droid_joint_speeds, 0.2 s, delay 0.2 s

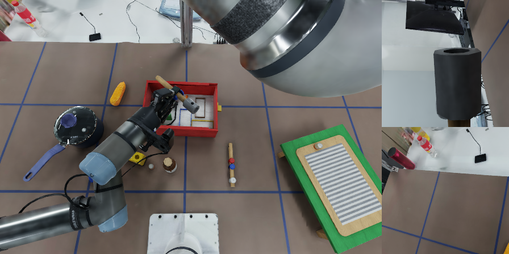R joints 53 20 47 -88 126 59, 608 281 713, 25 47 -85, 24 -88 -41, 17. L joints -18 -120 -98 -160 -53 63, 490 22 299, 81 -55 -21, -19 10 -98, 23. Camera 188 -20 788, 36 -1 -93, 0 -100 1

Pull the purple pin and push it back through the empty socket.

[-0.06, -0.01, -0.05, 0.03, -0.02, 0.01, 1.00, 0.00, 0.00, 0.00, 0.00, 0.00, 0.00, 1.00]
